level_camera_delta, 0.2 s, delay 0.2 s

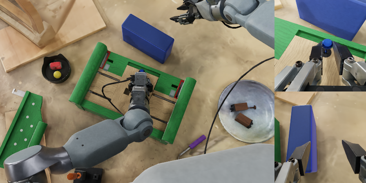R 148 971 585, -56 74 37, 55 1 83, 52. L 18 1080 384, 5 58 81, 100 -4 -3, 17. Camera 1221, 0 96 27, 100 0 0

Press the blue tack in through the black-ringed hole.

R500500500500500500499 L500517499500500500486
